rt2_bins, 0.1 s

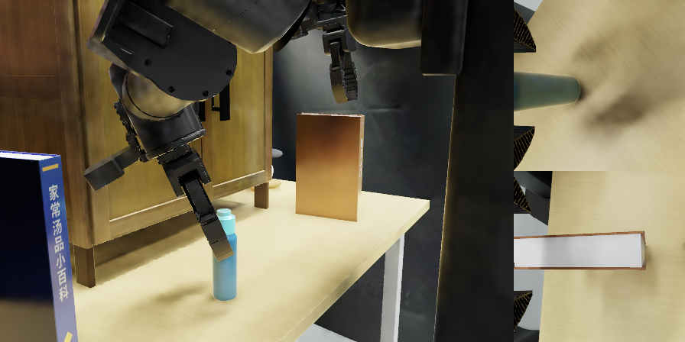R 184 -329 289, -17 -3 -98, 12 -99 1, 75. L 180 172 88, -25 -29 -92, 74 -67 1, 72. Camera -248 726 352, 53 -82 -20, -84 -54 0

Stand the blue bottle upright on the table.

0 128 128 128 128 128 128 72 129 129 140 128 127 128 81
